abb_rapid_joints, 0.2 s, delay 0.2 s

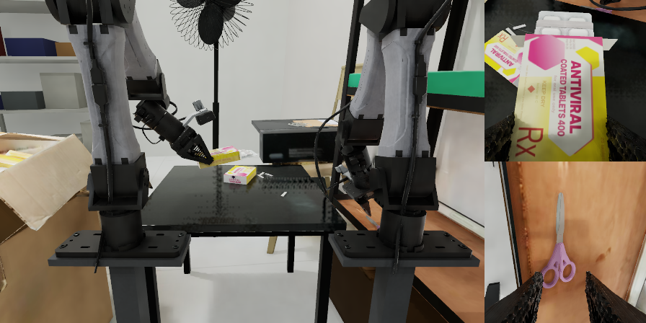R joints -2 101 34 -8 25 -15, 270 -316 -33, 19 -44 -88, 11 -88 47, 42. L joints 4 85 47 -38 46 69, 278 128 106, 21 -71 -68, -95 -30 2, 71. Camera -423 26 280, 97 1 -26, 1 -100 -1
T_ROB_R: MoveAbsJ [-2.3,101.3,33.5,-8.4,25.1,-15.1], vmax, fine, tool0;
T_ROB_R: g_MoveTo 41.7;
T_ROB_L: MoveAbsJ [4.2,84.5,46.8,-38.2,45.9,69.2], vmax, fine, tool0;
T_ROB_L: g_MoveTo 70.7;

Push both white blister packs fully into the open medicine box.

T_ROB_R: MoveAbsJ [-2.4,101.0,33.6,-8.7,25.8,-15.1], vmax, fine, tool0;
T_ROB_R: g_MoveTo 41.9;
T_ROB_L: g_MoveTo 65.9;
